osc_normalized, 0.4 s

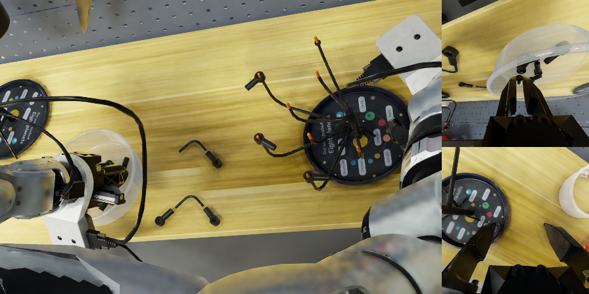R 332 -162 16, 42 24 -87, 59 -80 7, 82. L 245 211 14, 46 -7 -89, 14 99 -1, 10. Camera -15 -215 697, 37 37 -85, 15 -93 -33

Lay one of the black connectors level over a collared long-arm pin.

[0.000, 0.000, 0.001, 0.000, 0.000, 0.000, -1.00, 0.004, 0.005, 0.066, -0.004, 0.003, -0.001, 0.91]
